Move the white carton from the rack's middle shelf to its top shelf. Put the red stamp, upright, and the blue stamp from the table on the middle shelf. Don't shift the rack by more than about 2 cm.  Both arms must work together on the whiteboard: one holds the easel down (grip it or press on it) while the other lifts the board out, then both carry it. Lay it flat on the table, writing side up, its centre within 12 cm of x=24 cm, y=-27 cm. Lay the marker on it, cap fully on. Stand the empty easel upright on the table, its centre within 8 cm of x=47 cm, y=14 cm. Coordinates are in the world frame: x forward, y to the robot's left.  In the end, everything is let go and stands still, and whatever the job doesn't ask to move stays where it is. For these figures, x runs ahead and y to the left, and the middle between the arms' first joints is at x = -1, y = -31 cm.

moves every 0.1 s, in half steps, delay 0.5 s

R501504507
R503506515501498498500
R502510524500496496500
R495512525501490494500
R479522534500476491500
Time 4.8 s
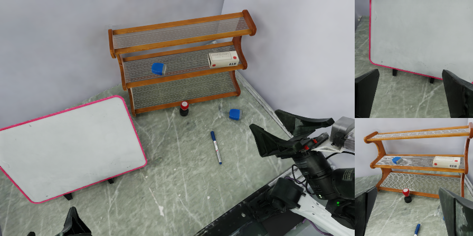C565 R555612302455480587586518549088 L426626244450515585585493552088

R471530548500470488500
R475538578503466483500
R474536595506460481500
R473532609514454478500
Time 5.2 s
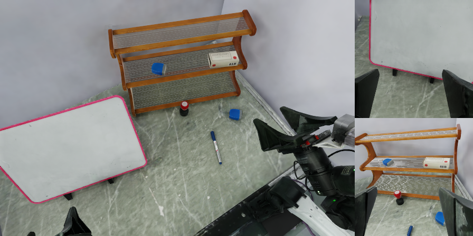C565 R561613307463480591590516541088 L426626244450515585585493552088

R479524615521456475500
R486510616532458472500
R491498619538462469500
R499486625544466467500
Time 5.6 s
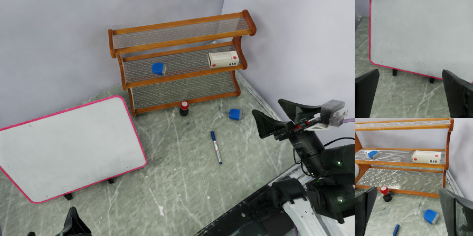C565 R562623320458490590590512543088 L426626244450515585585493552088

R507470635549468466500
R510464629549472466500
R512468621546474466500
R507472593536478472500
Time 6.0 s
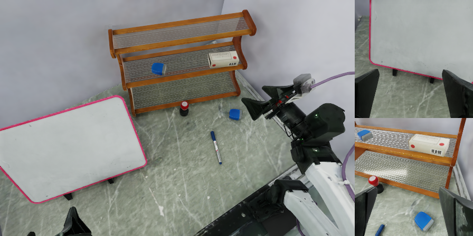C565 R562640340444503582582510556088 L426626244450515585585493552088

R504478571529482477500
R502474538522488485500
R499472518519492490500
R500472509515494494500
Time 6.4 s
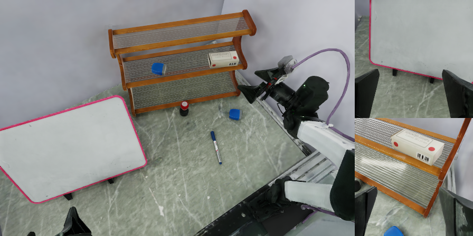C565 R563645361434504575575494566088 L426626244450515585585493552088

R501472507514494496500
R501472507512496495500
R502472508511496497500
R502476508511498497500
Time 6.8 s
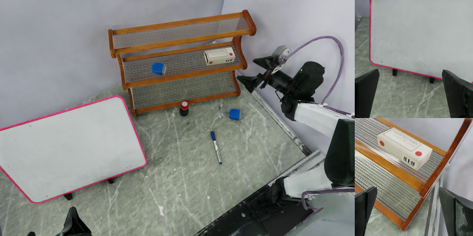C565 R564646369430504572570484569088 L426626244450515585585493552088

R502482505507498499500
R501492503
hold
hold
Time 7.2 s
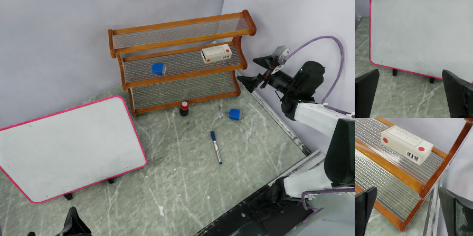C565 R564645370429503571569481570088 L426626244450515585585493552088

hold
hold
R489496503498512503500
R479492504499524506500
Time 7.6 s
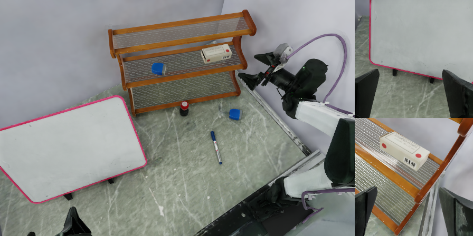C565 R564642370429501570568478570088 L426626244450515585585493552088

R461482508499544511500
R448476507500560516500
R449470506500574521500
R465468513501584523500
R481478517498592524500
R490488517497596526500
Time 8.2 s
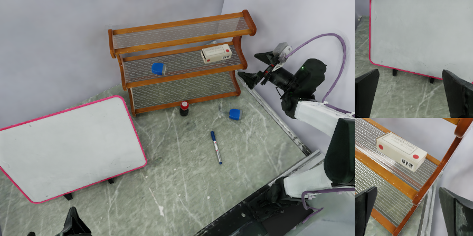C565 R562642372433500574572478566088 L426626244450515585585493552088

R493496517497598526500
R493500521501600526500
R490510522502604529500
R488520516502608529500
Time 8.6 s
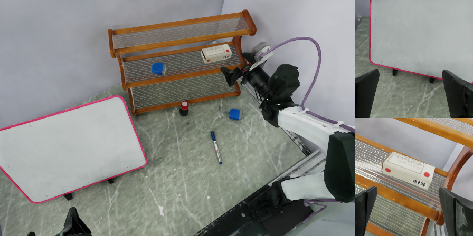C565 R547638372454496589588483544088 L426626244450515585585493552088

R486528508504610530500
R484532500504612530500
R497528489503596527500
R506526481502580522500
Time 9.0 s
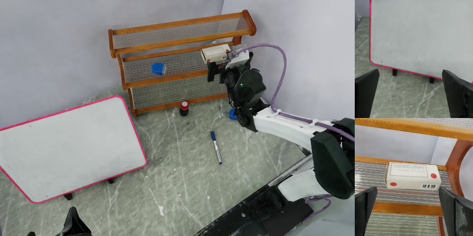C565 R537639375491495599599490509088 L426626244450515585585493552088

R524516474500556516500
R523506476500536512500
R521506479497522505500
R513506485498512503500
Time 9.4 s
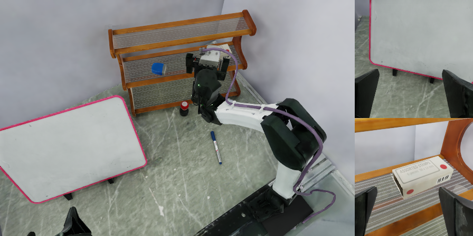C565 R528644380535494594594500465088 L426626244450515585585493552088

R507504488499508502500
R503504490
R502504492
R499504493
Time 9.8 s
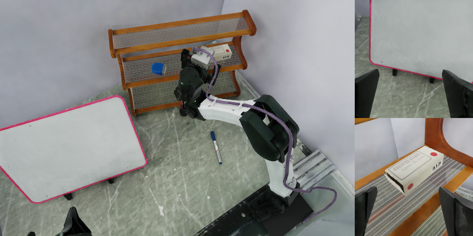C565 R530646378554496584584506446088 L426626244450515585585493552088

R496502495
R495502497
R497502498
hold
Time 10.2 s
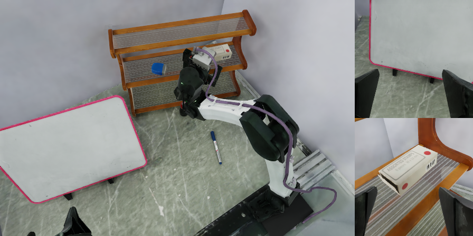C565 R531646377557497582582507443088 L426626244450515585585493552088

hold
hold
R501504514
R500508528
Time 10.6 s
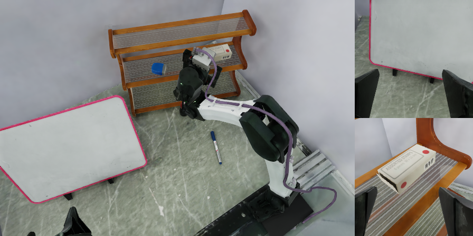C565 R531646377557497582582507443088 L426626244450515585585493552088

R502510542499500497500
R500512553
R507512557497496494500
R513510555497496494500
R516504550498494495500
R516502546497494496500
R516502541497494496500
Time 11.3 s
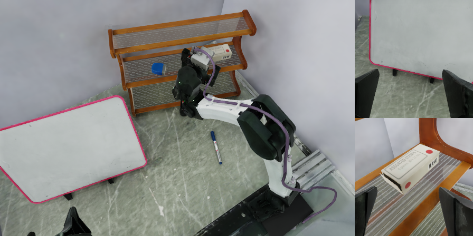C565 R529647379558497582582508443088 L426626244450515585585493552088

R515502538499494497500
R508502530
R503504523
R500504516
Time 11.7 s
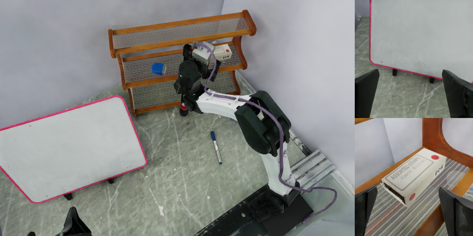C565 R532647386558496582582506443088 L426626244450515585585493552088

R499502513
R499500513
R499502513
R500502512
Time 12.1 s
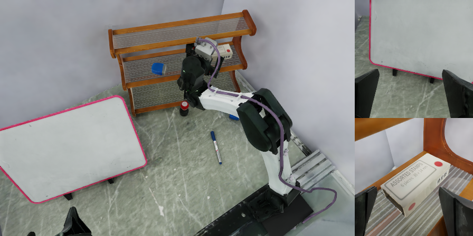C565 R534647389557496582582506443088 L426626244450515585585493552088

R502502508
R502502505
hold
hold
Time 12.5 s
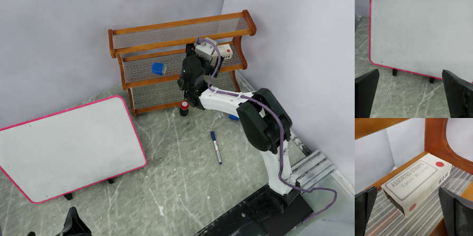C565 R534647389556496583583506444088 L426626244450515585585493552088

hold
hold
hold
R509500500
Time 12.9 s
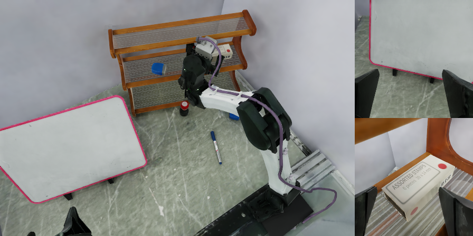C565 R534648391555496583583505445088 L426626244450515585585493552088

R519500504
R526500507
R530500508
R524500498
R518500489
R511500472
R512494463
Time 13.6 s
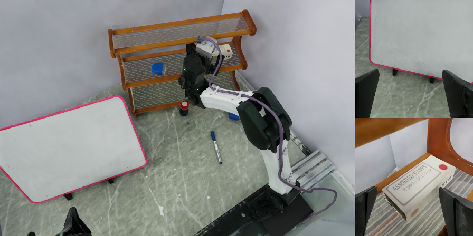C565 R535648392556496583583506445088 L426626244450515585585493552088

R513484452
R516484447
R514482451
R509482455
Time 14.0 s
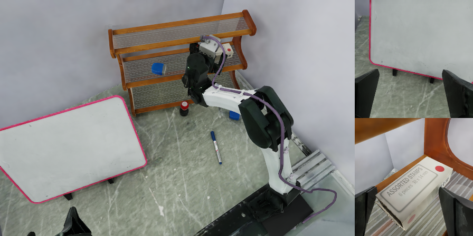C565 R538650392556497583583504444088 L426626244450515585585493552088

R508482465
R509480471503504502500
R509480475503506502500
R508480477503506502500
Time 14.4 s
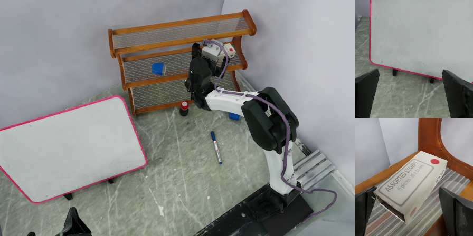C565 R540650388554497584584503446088 L426626244450515585585493552088

R508480477
R507480479
R506482481
R505482487
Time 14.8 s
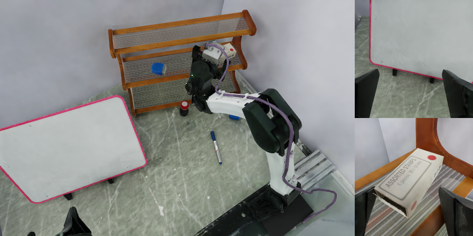C565 R540650387554496584584504446088 L426626244450515585585493552088

R504486493
R503494499
hold
R499506502
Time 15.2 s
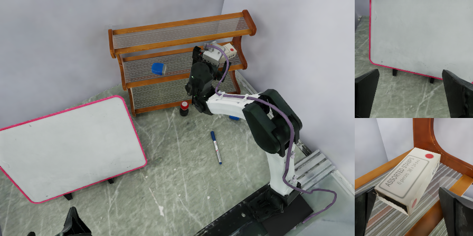C565 R540650385555496583583504445088 L426626244450515585585493552088

R499506502
R499506502
R499506502
R499506502
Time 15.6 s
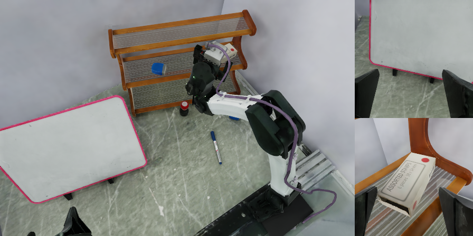C565 R541647384556495582582506444088 L426626244450515585585493552088

R499506502
R500506500
R502506501
R502506501
R502506501
R500506500
R500506500
R500506500
R500506500
R500504500
hold
R504506509496508500500
R509508517496516500500
R511508522496522500500
R506506526497524501500
R508504518498518499500
R509500512498514499500
R509494508500508500500
R505490507502506501500
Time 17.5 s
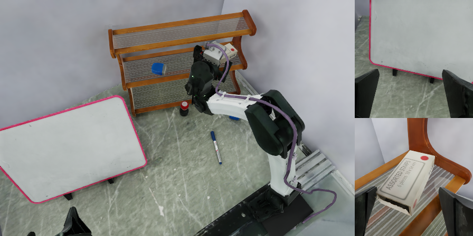C565 R541648384559497580580503441088 L426626244450515585585493552088

R502490508
R501490510
R501492510
R502498505
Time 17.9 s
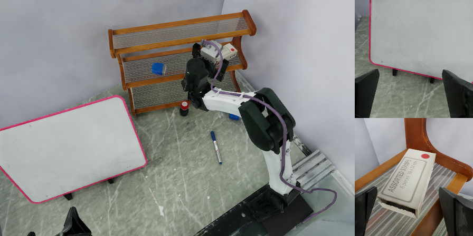C565 R541650386565497576576501435088 L426626244450515585585493552088

hold
hold
hold
hold
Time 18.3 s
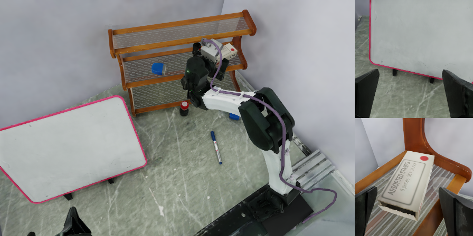C565 R542649386566497575575502434088 L426626244450515585585493552088

hold
R497498501502498501460
R498498499502498501460
R498500499502498501460
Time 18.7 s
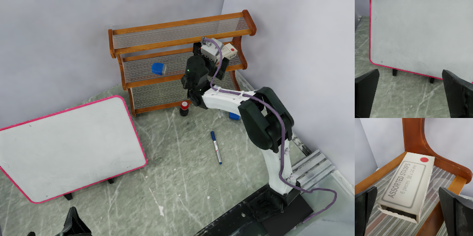C565 R542649387566497575575502434088 L426626244450515585585493552088

R498500499500498500483
R498500499500498500484
R498500499500498500485
R498500499500498500485
hold
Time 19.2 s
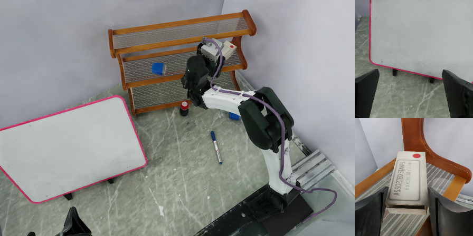C565 R542649387567497575575502433052 L426626244450515585585493552088

hold
R501494494
R501488489
R505482475
R509476464
R516472443
R516466426
R519454392501506503490
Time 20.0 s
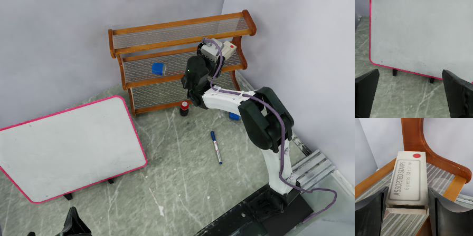C565 R542649387566497575575503434052 L426626244450515585585493552088

R520444369503506504490
R519420364504504505490
R516400369508504507490
R512366408507504508490
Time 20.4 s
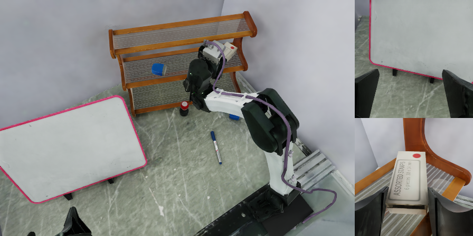C565 R543648382564497577577501436052 L426626244450515585585493552088

R507350438505506507490
R504344472
R496340495501504503490
R488368521
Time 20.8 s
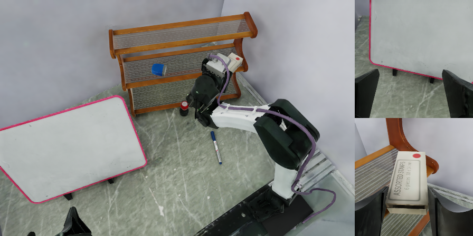C565 R545642363563497577577499437052 L426626244450515585585493552088

R486400538494498494490
R482442568491498491490
R478470593493496492490
R474492616495496493490
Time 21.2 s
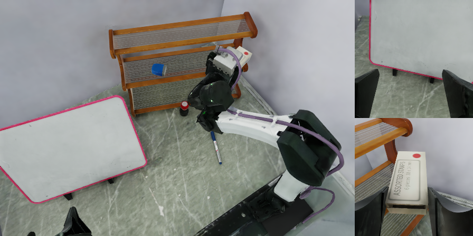C565 R544621357565497576576506435052 L426626244450515585585493552088

R464518629491494491490
R459532622491492491490
R463528610493490492490
R476524576496492495490
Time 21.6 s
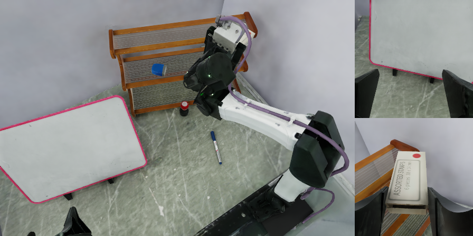C565 R542606363566497575575508435052 L426626244450515585585493552088

R484520549498494499490
R493518526
R496512516
R498504512504498505490
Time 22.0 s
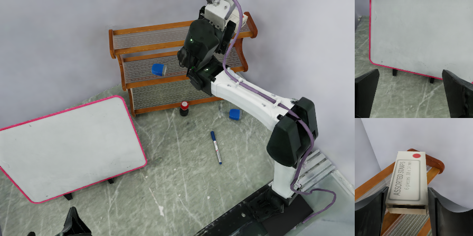C565 R537610382566497575575503434052 L426626244450515585585493552088

R498504512
R499502511
R499502511
R499502511
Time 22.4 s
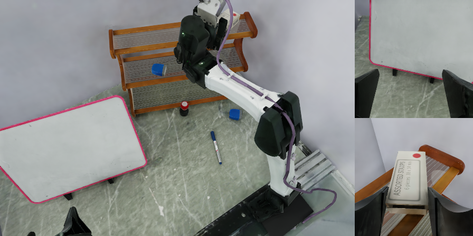C565 R536614387564497577577501436052 L426626244450515585585493552088

R500502509
R500502509
R499502506
R500502504
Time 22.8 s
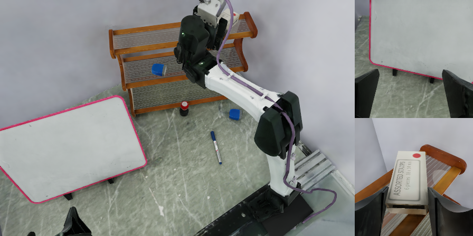C565 R535614387564497577577502436052 L426626244450515585585493552088

hold
hold
hold
R500502500499500497525
